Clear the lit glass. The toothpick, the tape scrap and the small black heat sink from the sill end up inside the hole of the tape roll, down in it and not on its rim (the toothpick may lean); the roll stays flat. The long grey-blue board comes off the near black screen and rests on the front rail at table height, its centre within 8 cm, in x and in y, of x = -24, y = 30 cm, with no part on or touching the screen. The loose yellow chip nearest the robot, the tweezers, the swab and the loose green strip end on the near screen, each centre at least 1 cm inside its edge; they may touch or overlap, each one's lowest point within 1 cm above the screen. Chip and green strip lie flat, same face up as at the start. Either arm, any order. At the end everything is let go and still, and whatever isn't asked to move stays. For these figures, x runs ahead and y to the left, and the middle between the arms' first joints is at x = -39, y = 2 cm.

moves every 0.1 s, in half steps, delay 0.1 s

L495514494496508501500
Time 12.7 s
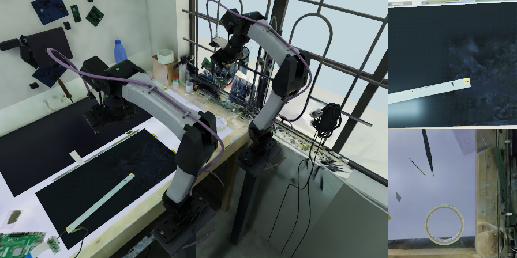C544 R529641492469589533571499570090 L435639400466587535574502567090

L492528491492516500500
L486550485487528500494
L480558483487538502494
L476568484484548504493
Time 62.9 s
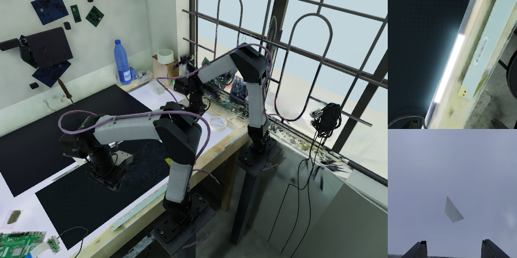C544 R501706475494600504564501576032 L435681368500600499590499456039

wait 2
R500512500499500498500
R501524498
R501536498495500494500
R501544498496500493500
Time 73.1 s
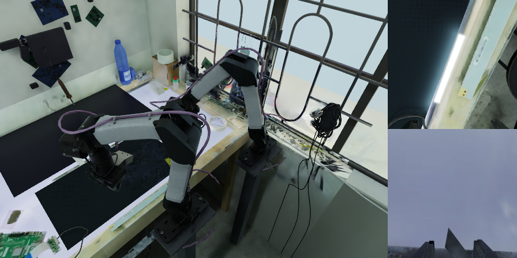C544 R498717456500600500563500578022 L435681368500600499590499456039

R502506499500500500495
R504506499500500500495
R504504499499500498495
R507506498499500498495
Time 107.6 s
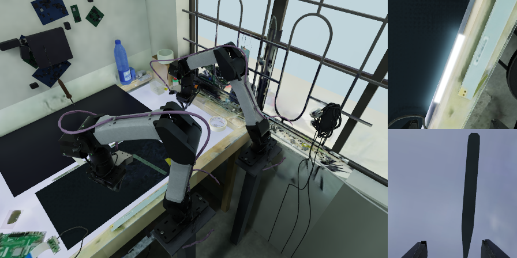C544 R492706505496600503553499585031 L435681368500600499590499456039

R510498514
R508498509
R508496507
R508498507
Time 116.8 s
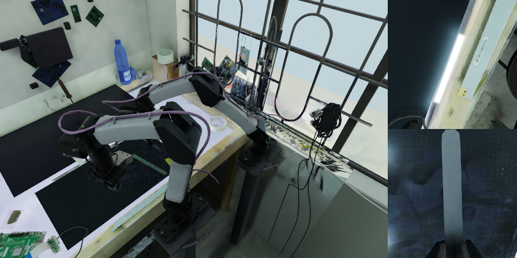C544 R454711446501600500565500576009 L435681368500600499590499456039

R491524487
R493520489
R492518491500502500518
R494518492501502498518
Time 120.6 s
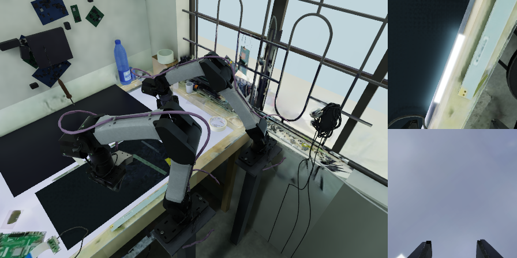C544 R474706492509594533598486511026 L435681368500600499590499456039

R539472583525534506500
R540476588527536506500
R535478578526532504500
R537480583526534504500
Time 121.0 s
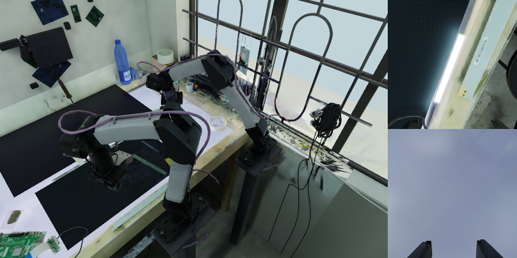C544 R480704504514590540599489491026 L435681368500600499590499456039

R536484586527534502500
R531490576523530501500
R539498583523534499500
R543500584523536499500
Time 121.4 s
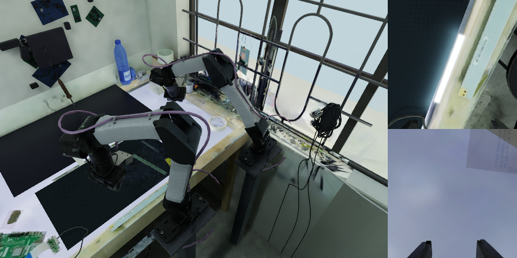C544 R484702515518587546596493475026 L435681368500600499590499456039

R540498575521530498500
R541498579520528498500
R538500581518524497500
R534502581516522496500
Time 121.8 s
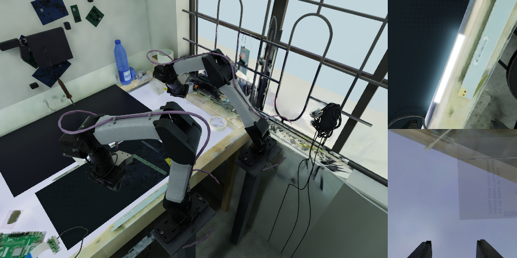C544 R488703527524583550592497460026 L435681368500600499590499456039

R531504556512514495500
R530506547508510494500
R526506539506506494500
R520506544506504494500
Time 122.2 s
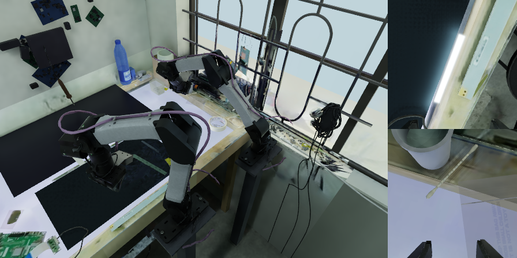C544 R491704535527581551588500453026 L435681368500600499590499456039

R519506541504504493500
R519504539504502493500
R522502532504502493500
R522504523503500490500
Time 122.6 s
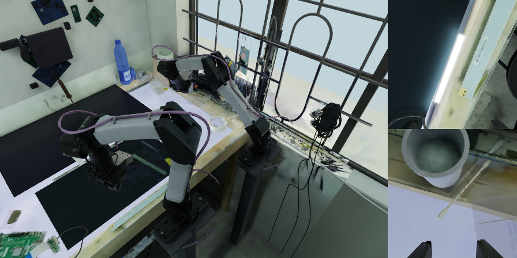C544 R491705541527581552587502451026 L435681368500600499590499456039

R518504524503500490500
R517506526502500492500
R519506527502500492500
R521504519501500490500
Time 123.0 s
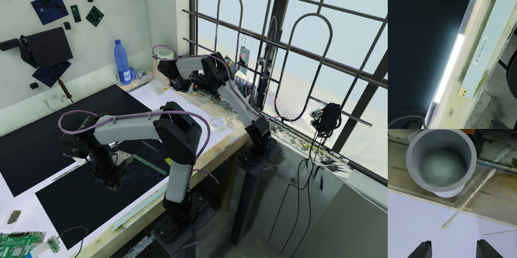C544 R491705543527581552587502452026 L435681368500600499590499456039

R518502516502500492500
R515500511502500492500
R517500507502500492500
R517500507502500492500
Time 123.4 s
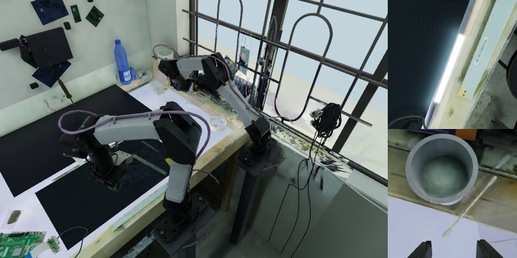C544 R492706544527581552587502451026 L435681368500600499590499456039

R517500507500500492500
R515502507500500492500
R513502506502500494500
R508502502
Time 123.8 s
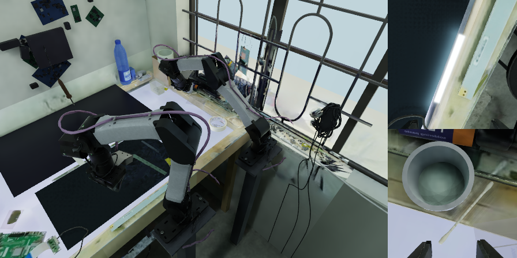C544 R493706545529580553588500452026 L435681368500600499590499456039

hold
hold
R499504498
R499504498
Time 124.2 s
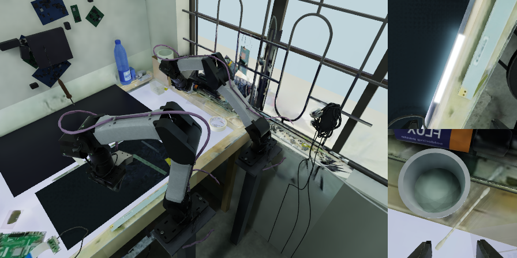C544 R494706546530579553588499452026 L435681368500600499590499456039

hold
hold
hold
hold
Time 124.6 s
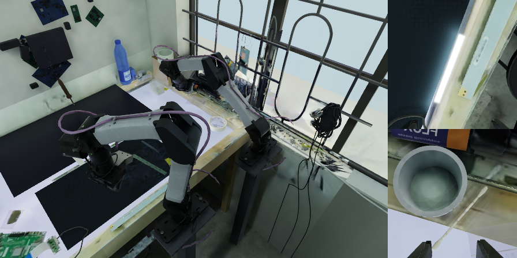C544 R494706545531579553588498452026 L435681368500600499590499456039

hold
R498502501498502501500
R497504503
R493508508494504505500
R493512508493506504500
R496516507492506506496
R499522504490506505500
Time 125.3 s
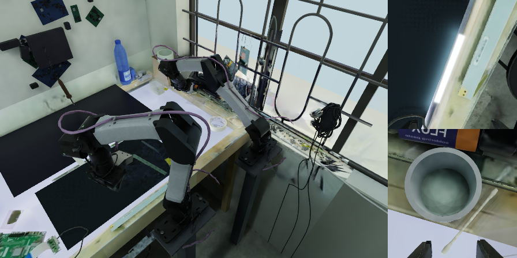C544 R493707547531579553587499451025 L435681368500600499590499456039

R501526498490506505500
R496524499492504506500
R497522497494504506500
R496518499494502506500
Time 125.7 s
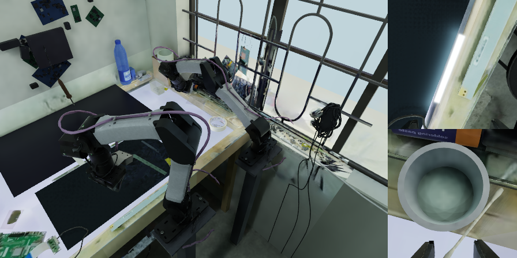C544 R493711548532580550586498450023 L435681368500600499590499456039

R496520501496502507500
R496518501496502507500
R496518501496502505500
R498518499496502505500
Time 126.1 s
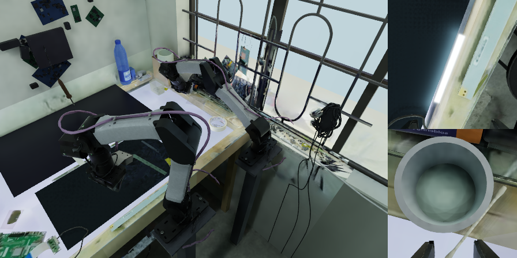C544 R493712548531581550586498449023 L435681368500600499590499456039

R498516499496502505500
R496512499496502505500
R499512498496502505500
R499512498494502505500
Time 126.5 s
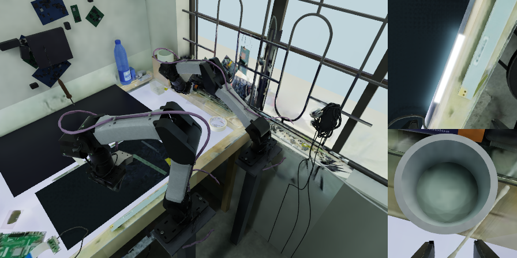C544 R493713548531581550586498449023 L435681368500600499590499456039

R499512498494502505500
R499510498
R499504498
R496496499
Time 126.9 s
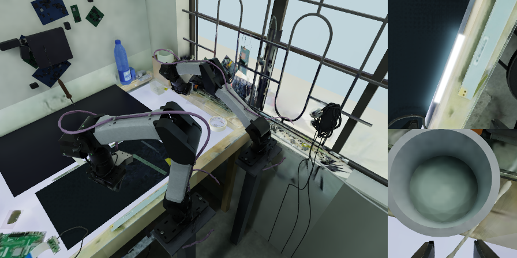C544 R493715548531582548586498449023 L435681368500600499590499456039

R496492501
R498492501
R500496500
hold
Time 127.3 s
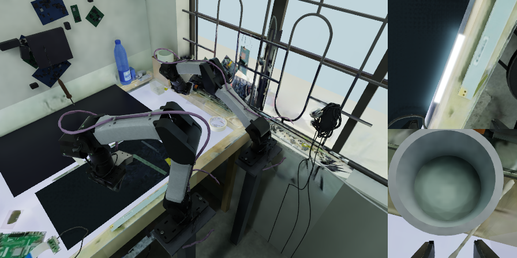C544 R493714548530583548586499449023 L435681368500600499590499456039

hold
R502504499
R502506499
R502512499
R503516497
R503520497
R503520497
R500514500
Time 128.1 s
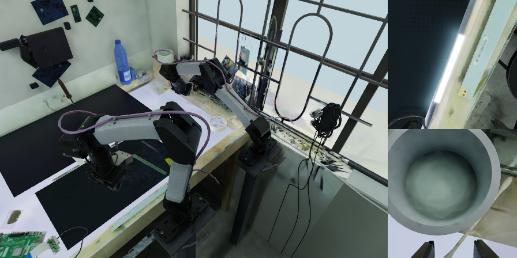C544 R493716548530583547586498449023 L435681368500600499590499456039

R500512500
R501512498
R501512498
R501512498
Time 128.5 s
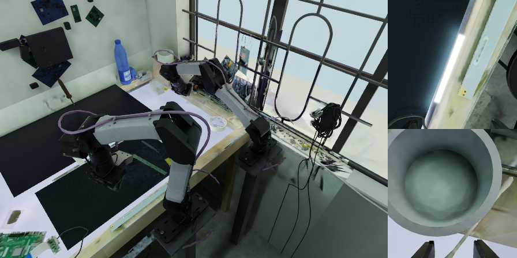C544 R493716548530582548586498448022 L435681368500600499590499456039

R503512497
R501512496
R501512496
R501512496
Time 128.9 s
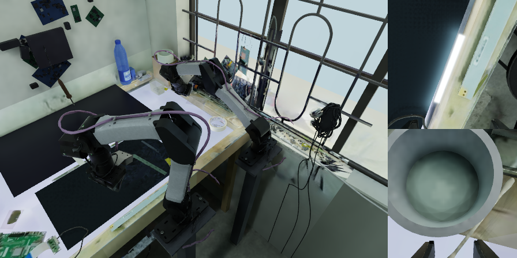C544 R493716548530582549586499448022 L435681368500600499590499456039

R501512496
R502512494
R501512496
R501512496
R501512496
R501512496
R501510496
R504508495
R505506491
R508506488498506499495
R509504484498510499495
R514504481496516499493
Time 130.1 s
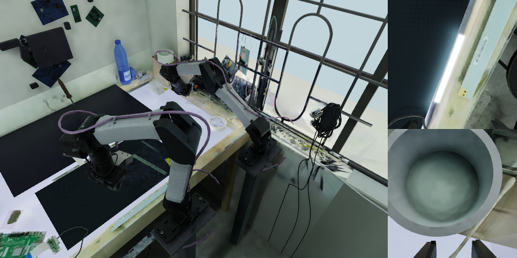C544 R493716548530582550585501448019 L435681368500600499590499456039

R515504477496518499500
R513502477495518496500
R513504477494514494500
R515504479494510494500
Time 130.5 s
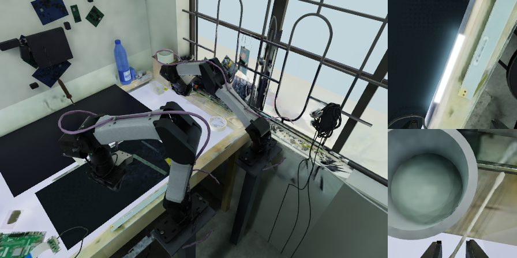C544 R494716548532582548581503441014 L435681368500600499590499456039

R517504480494506494500
R517504480492504491500
R515504479492502491500
R515504479492502491500
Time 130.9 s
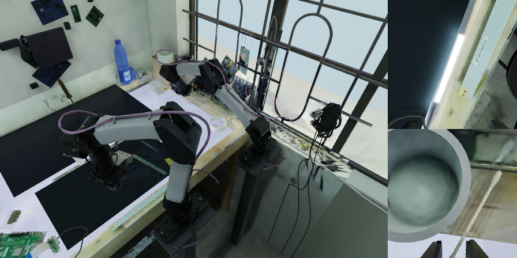C544 R494716548532582548579505439014 L435681368500600499590499456039

R515504479492502491500
R514504481490500491500
R512504483492500491500
R507502490495500494500
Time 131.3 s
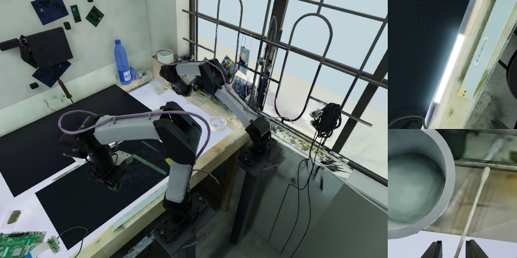C544 R495716546534582546578502438013 L435681368500600499590499456039

R501502496
hold
hold
hold
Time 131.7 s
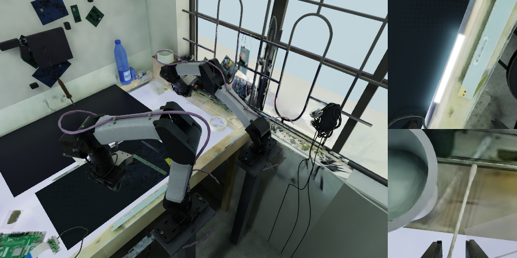C544 R496716545536582544578499438013 L435681368500600499590499456039

hold
hold
hold
hold
hold
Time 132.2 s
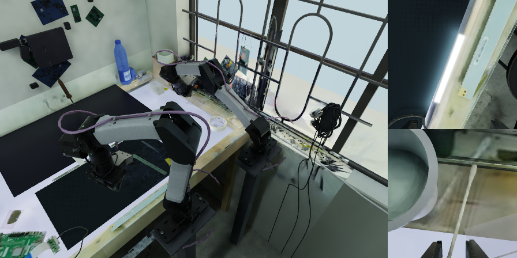C544 R496716545536582544578499438013 L435681368500600499590499456039

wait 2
R498502501
R498504501499500502495
R498504501499500502495
R500504500
R502504499
R502504499498500499495
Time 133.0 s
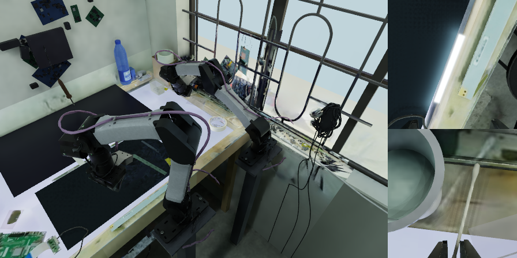C544 R496716545536582545578500438007 L435681368500600499590499456039

R502504499498500499495
R502504499
R502504499
R502504499
